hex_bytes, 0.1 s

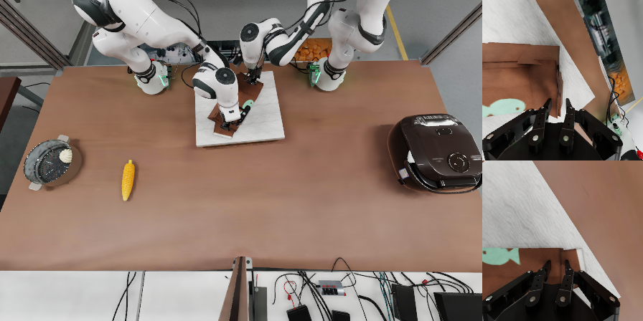R -70 941 519, 0 100 0, -47 0 -88, 36. L 68 895 767, 12 97 23, 49 -26 83, 35. Camera 1052, -1 94 33, 100 1 0

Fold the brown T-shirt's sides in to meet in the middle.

80080080080080080099280080080080080080099F
